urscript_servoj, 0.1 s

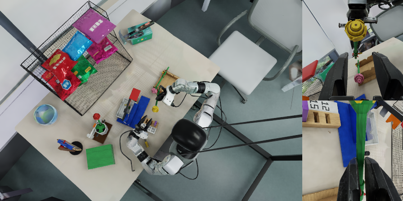R joints -25 -78 2 -32 22 20 59, 270 -120 174, 40 61 -68, 83 7 55, 9. L joints -27 23 -11 8 -30 -32 -73, 243 8 177, 0 -97 25, -85 -13 -51, 29. Camera 93 189 1331, 17 -23 -96, -80 -60 0
servoj([-0.4445, -1.3570, 0.0296, -0.5509, 0.3913, 0.3466, 1.0262]) # right
rq_move(227) # right
servoj([-0.4695, 0.4078, -0.1939, 0.1464, -0.5281, -0.5601, -1.2659]) # left
rq_move(164) # left

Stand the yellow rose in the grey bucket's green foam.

servoj([-0.4909, -1.2479, 0.0542, -0.5397, 0.4272, 0.3279, 1.0476]) # right
rq_move(255) # right
rq_move(163) # left
